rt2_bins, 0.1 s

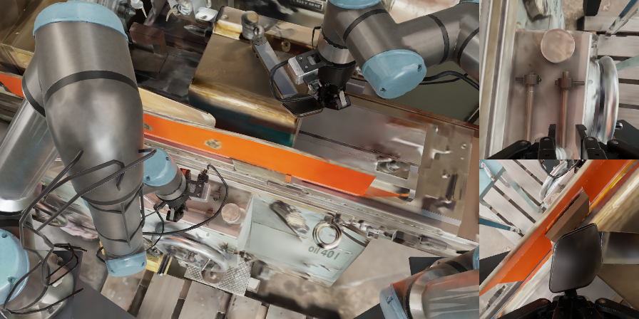R 344 -149 506, 0 0 -100, 91 41 0, 0. L 248 156 173, 11 -9 -99, -97 20 -13, 25. Camera -177 20 1315, 43 0 -90, 1 -100 1

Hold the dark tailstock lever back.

0 128 128 128 128 128 128 255 129 128 126 128 129 127 182
